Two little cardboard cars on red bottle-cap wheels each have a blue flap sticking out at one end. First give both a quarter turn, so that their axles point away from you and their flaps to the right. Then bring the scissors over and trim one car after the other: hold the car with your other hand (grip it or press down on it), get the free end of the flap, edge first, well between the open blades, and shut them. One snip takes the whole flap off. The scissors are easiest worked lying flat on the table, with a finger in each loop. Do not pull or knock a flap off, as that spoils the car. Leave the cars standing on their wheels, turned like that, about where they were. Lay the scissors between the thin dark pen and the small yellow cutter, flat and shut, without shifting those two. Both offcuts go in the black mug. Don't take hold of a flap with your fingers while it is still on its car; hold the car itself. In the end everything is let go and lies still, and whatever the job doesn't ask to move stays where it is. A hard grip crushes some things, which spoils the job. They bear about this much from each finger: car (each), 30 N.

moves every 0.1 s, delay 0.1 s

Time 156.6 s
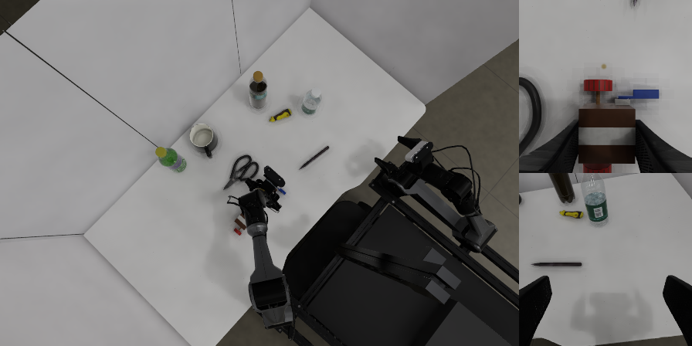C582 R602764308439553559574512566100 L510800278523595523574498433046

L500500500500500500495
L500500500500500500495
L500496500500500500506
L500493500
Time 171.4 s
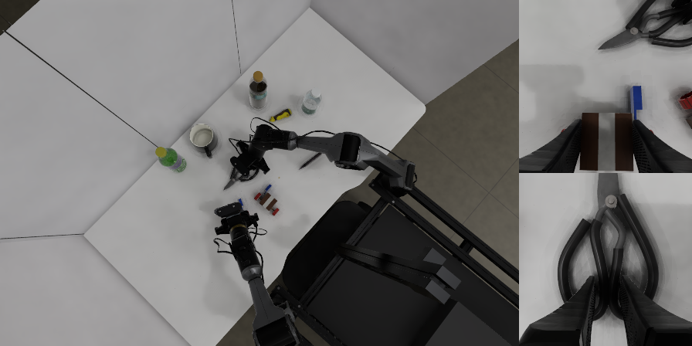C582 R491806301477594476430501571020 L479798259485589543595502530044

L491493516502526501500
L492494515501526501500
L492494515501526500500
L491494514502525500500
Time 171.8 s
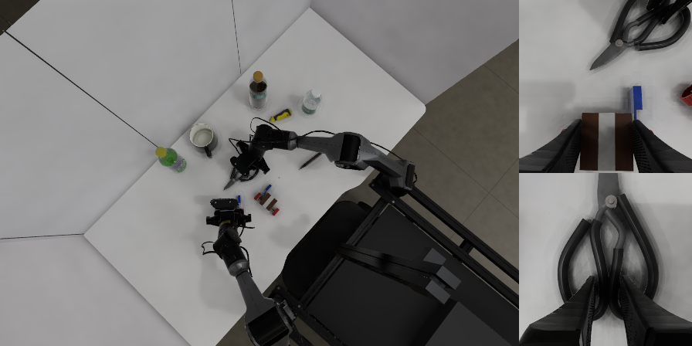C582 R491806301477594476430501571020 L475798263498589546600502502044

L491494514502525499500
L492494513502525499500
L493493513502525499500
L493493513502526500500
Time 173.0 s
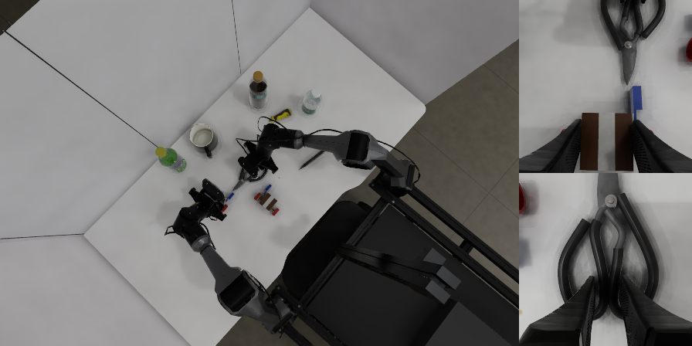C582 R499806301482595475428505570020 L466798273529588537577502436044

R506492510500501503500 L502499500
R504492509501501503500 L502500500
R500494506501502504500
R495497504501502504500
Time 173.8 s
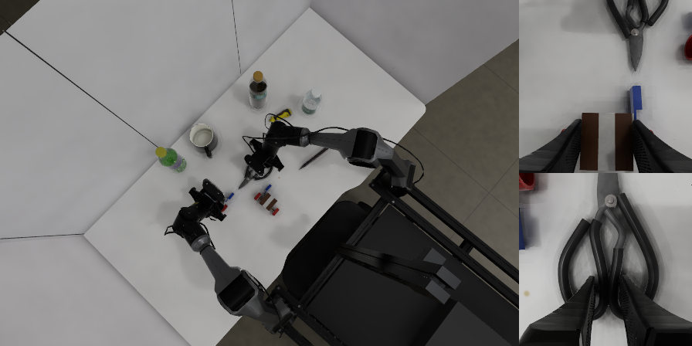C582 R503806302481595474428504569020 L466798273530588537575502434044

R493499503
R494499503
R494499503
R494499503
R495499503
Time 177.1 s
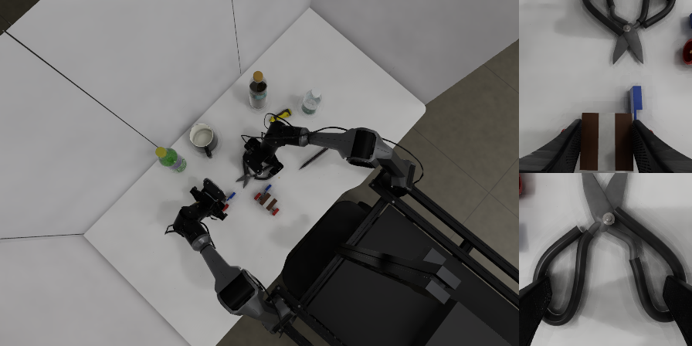C582 R501807303478594475429502570099 L468798274531588537575501434044

L511498520
L506498516
L504498514
L503498513
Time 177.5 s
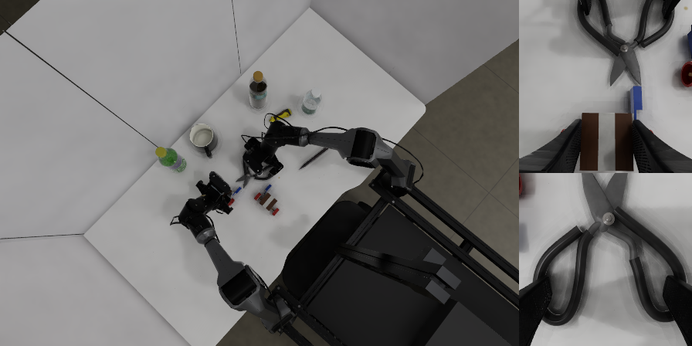C582 R501807303478594475429502570099 L472798279533587536575499434044

L503499513
L503499513
L503499513
L502499512
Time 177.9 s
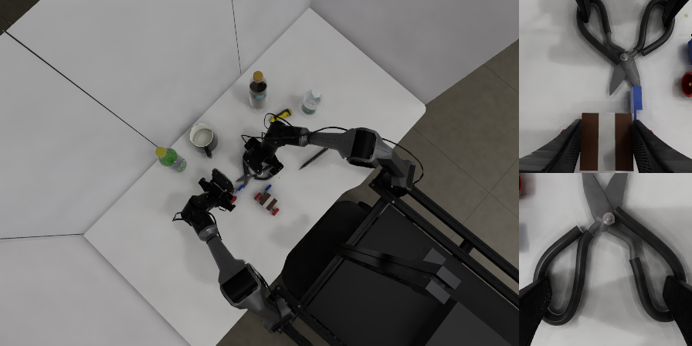C582 R501807303478594475429502570099 L474798281533587536575499434044

L501499510
L499499507
L498499506
L498499506
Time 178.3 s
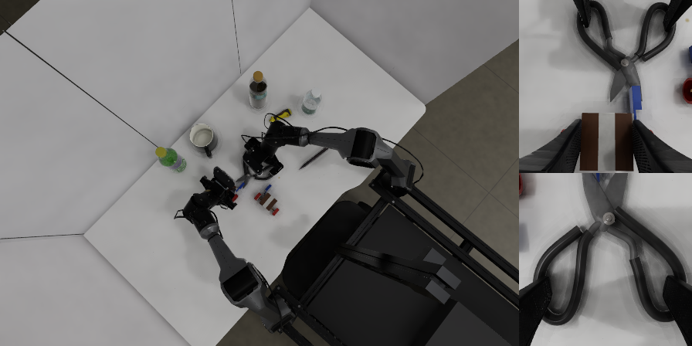C582 R501807303478594475429502570099 L475798282533587536575499434044

L498499506
L498499505
L498500503
L498499502
L498499501
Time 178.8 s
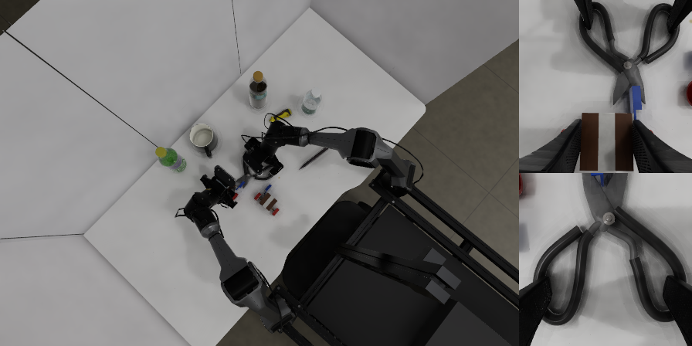C582 R501807303478594475429502570099 L475799283532588536575500434044

L498499501
hold
hold
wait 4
R500500501500500500460
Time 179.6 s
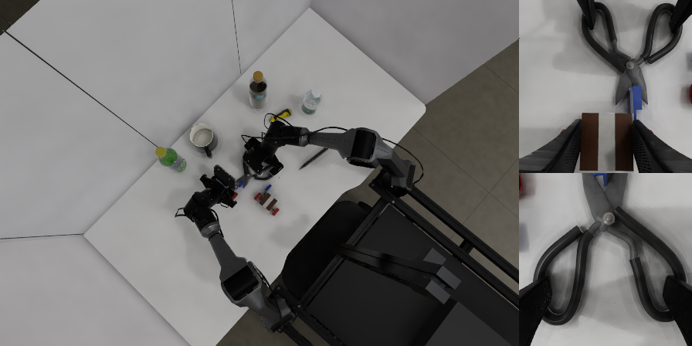C582 R501807303478594475429502570099 L475799284531588537575501434044

R500500501500500500460
R500500500500500500460
R500500500500500500460
R500501500500500500460
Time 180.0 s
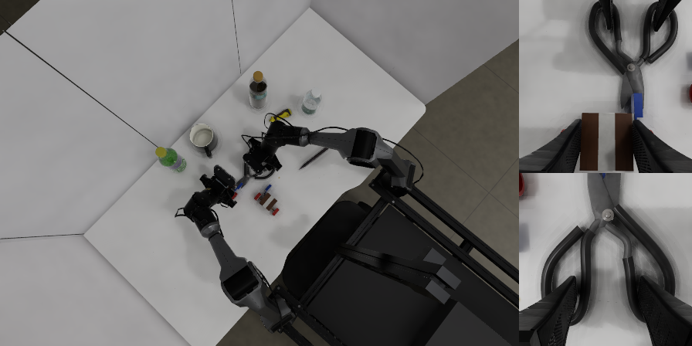C582 R501806303478594475429502570045 L475798284531588537575501434044

R500501500500500500464
R498501496500499501477 L503500500
R497501496500499501480 L504500501
R497501497500500501480 L504501501
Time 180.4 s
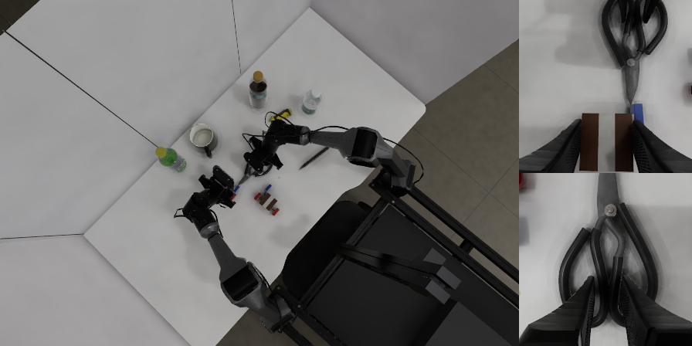C582 R502806304479595475429503571021 L473798283530588537575502434044

R498501497500500501480 L504500501
R498501497 L504500501
R498501497 L503500500
R498501497 L503500500
R498501497 L503501500
R498501497 L503501500
R498501497 L503500500
R498501497 L503501500
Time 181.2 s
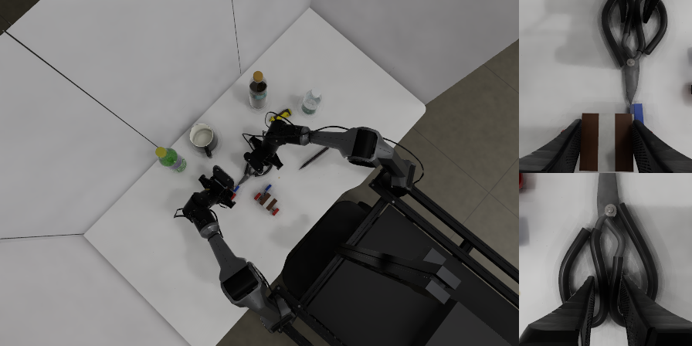C582 R502806304479595476429502571021 L473798283530588537575502434044

R498501497 L502501500
R498501497 L502500501
R498501497500499500514 L502493500
R498501497500500500508 L502485500
R498501497499500500505 L500480495
R500500503 L494476488
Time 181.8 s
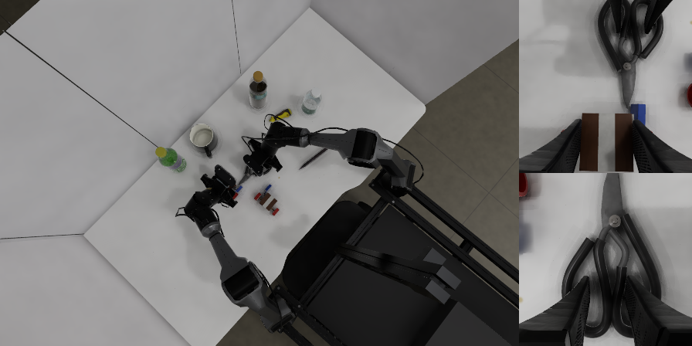C582 R501806302478594475428502570030 L476798284532588536574500433044

R502500507 L487478475
R502500507 L484483463
R504499508 L493492457
R505498510 L503496457
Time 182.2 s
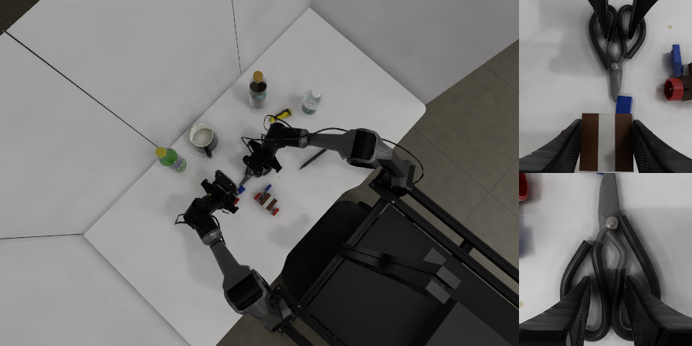C582 R501807302478594475429502570029 L477793277533587536575500433044

R506499509 L505497467
R508499508 L507498470501500503500
R510499508 L508499469502499504500
R510499508 L509499470501499504500
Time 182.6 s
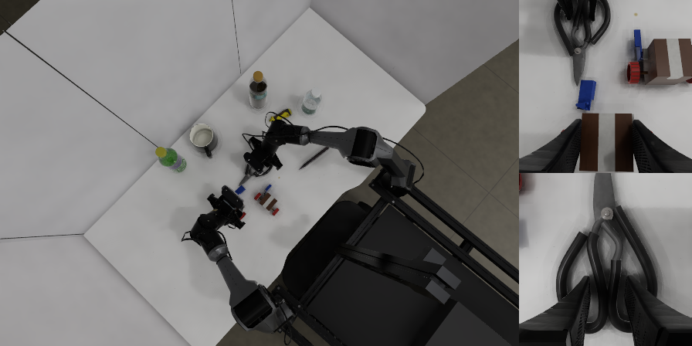C582 R502807304478594475429502571029 L483793265534587535574498432044

R508499506 L506500474501499504500
R506499504 L503501479501499503500
R505499502 L500502483502499503500
R505499502 L499501485502499503500
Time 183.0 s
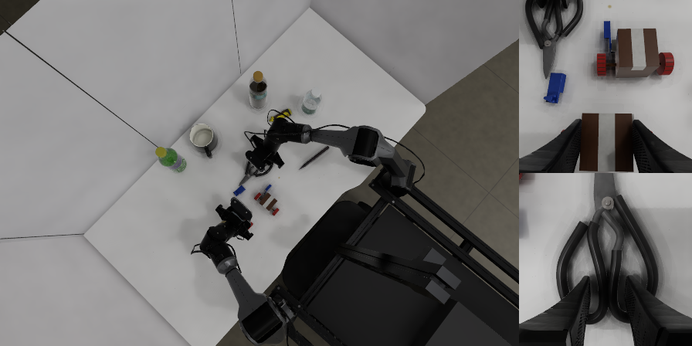C582 R503807305478594474429503571029 L489794257534587535573498432044

R504499502 L495499490502499503500
R504499502 L492501493501499503500
R503499501 L491503496501498503500
R502499501 L491505497501498503500
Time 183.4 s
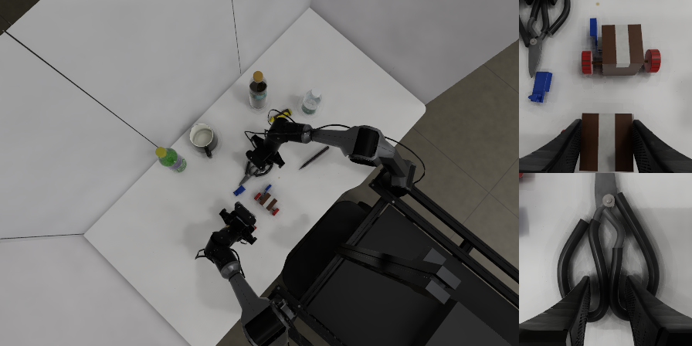C582 R503807305478594474429503571029 L492796255534587535573499432044

L491506497501499503500
L491506497501499503500
L491506497500499503500
L490504497
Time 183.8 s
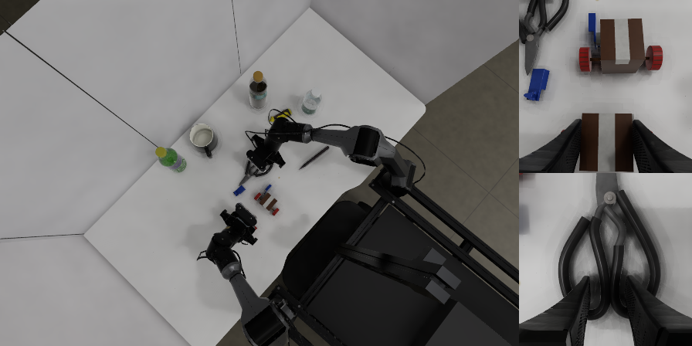C582 R504807305479594474429503570029 L492798254533587536574500432044

L490502498
L491500498
L491500497
L491500497
L491500498
L492500498
L493500498
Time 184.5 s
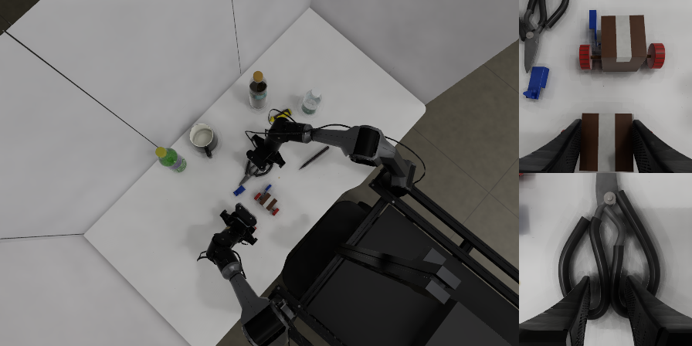C582 R504806305478594474429503570029 L491798254533587536574500433044

L495500499
L496500500
L497500500
hold
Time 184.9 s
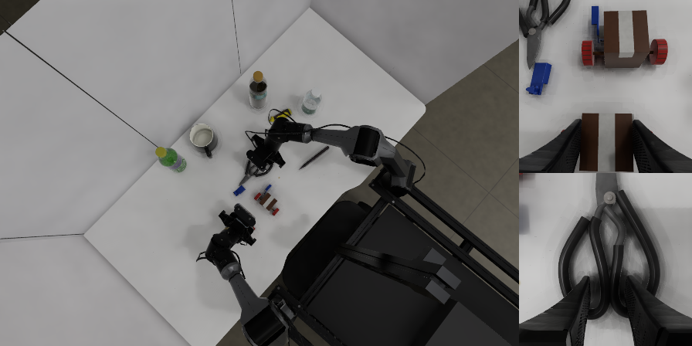C582 R504806306478594474429503570029 L490798254532588536574501433044

hold
hold
hold
R500500500501500500471 L500500500500500500519
R500500500501500500471 L500500500500500500519
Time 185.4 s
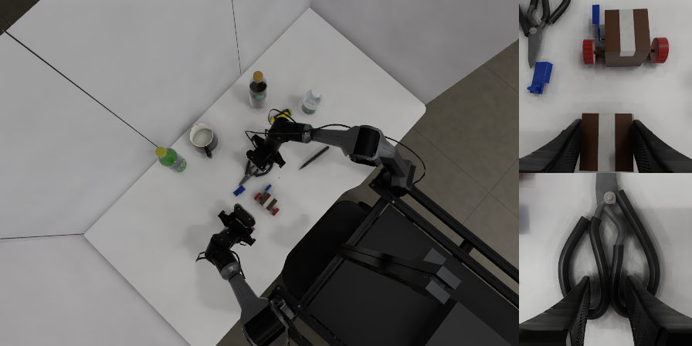C582 R504806306478594475429503570025 L490798254531588536574501433048

R500500500500500500481 L500500500500500500511
R500500499500500500481
R500500499500500500481
hold
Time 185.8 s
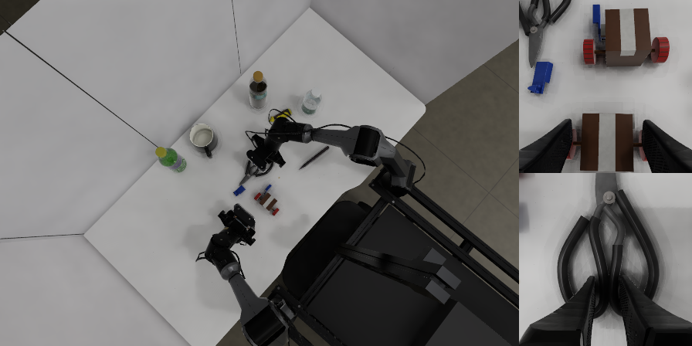C582 R504806306479594475429502570020 L490798254531588536574502433063

hold
R508495505 L499486496
R515489511 L497471493
R514488512 L498468491
R521491517 L513476502500499498500
R529495519 L527487512499499497500
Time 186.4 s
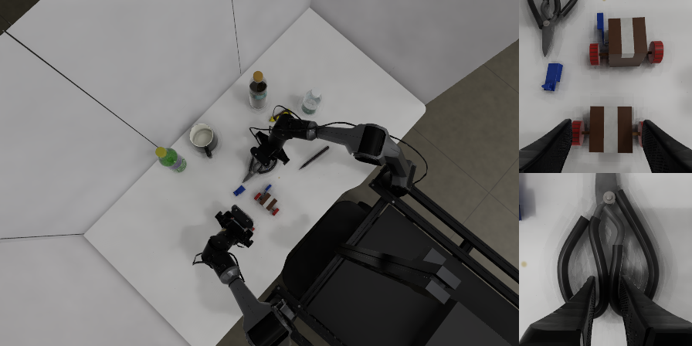C582 R508804309479595475429502571020 L488792253530588537574503433063

R535498521 L536492520499499496500
R525498517 L528493518
R519498514 L525493518
R516498512499500503490 L523494518500498499500
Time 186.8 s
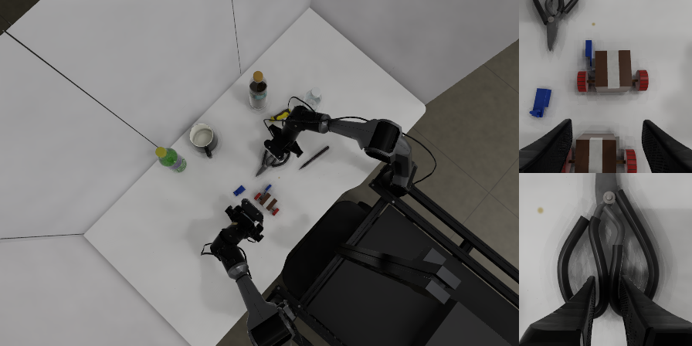C582 R520804314481595475428504570020 L497789257533587535574499432063

R516498512 L523495518
R513498511 L520497515
R510498509 L516498512499498499500
R507498507 L514499510
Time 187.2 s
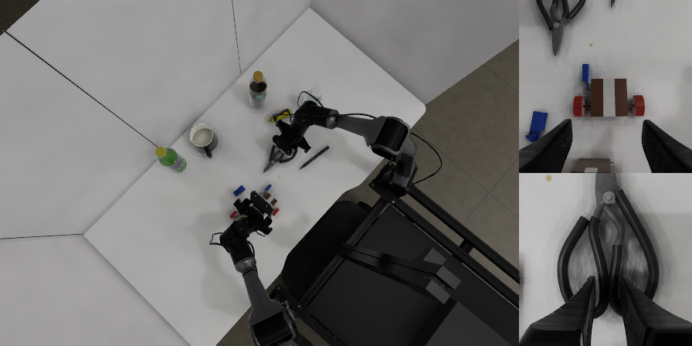C582 R526804318481595474428504569020 L504788263533587536574499433063

R505498506 L511499508
R501500503 L507499505
R497503500 L504499503
R494505498 L503499502
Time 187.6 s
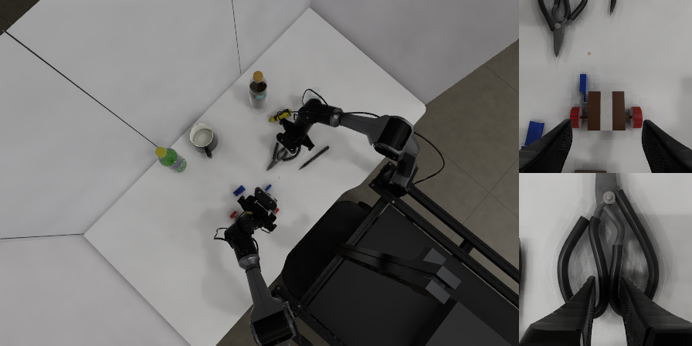C582 R529804319480595474428504569020 L507788265533588535575498434063

R493506497 L503500501
R494506497 L502500501
R496506497 L502500501
R496505497 L502500500
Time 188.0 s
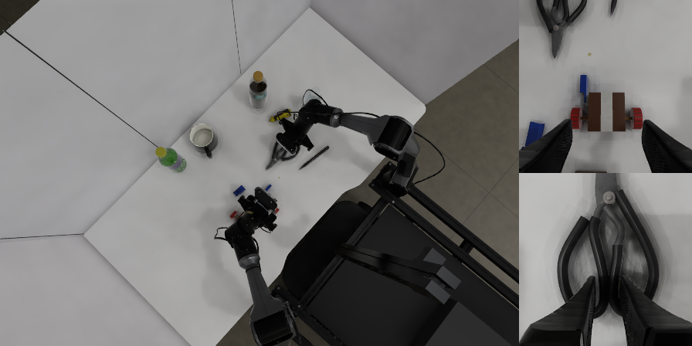C582 R528805320479595476429502570020 L507788265533588535575499434063

R496504497
R496504497
R496504497
R497503497
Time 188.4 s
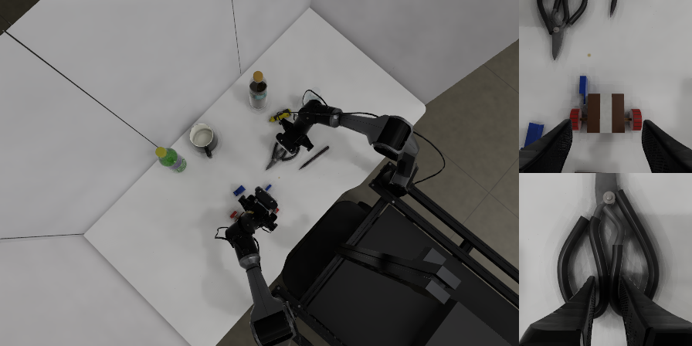C582 R528806320479594475429503570020 L507788265533588535575498434063

R497501498
hold
hold
hold
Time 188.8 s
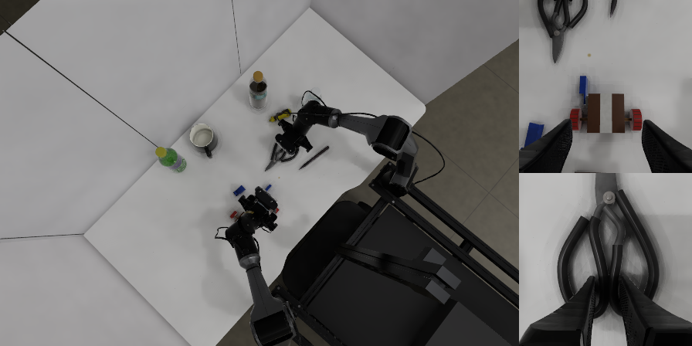C582 R527806319478594474429503570020 L507788265533588535575498434063

hold
R500499501501500500540 L502509504
R500499501500500500540 L504516507
R500499501500500500540 L505520508500499499500
R500499501500501500540 L506518507
R500500501500500500538 L504511505
